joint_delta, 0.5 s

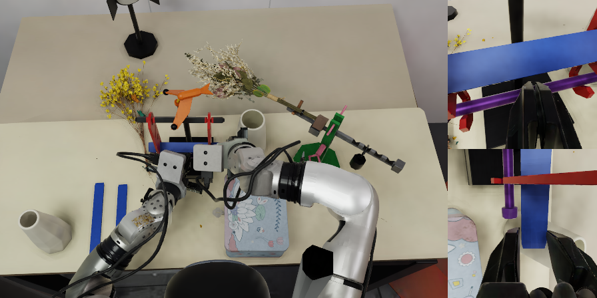R joints -107 -43 86 -7 52 59 13, 369 -30 135, 58 15 -80, 81 -4 58, 21. L joints -36 40 -29 -17 -58 34 33, 375 65 94, 89 -32 -33, -34 -94 1, 0. Camera -9 -3 864, 46 -2 -89, -5 -100 -1

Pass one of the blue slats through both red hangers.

R498540490529509514492479
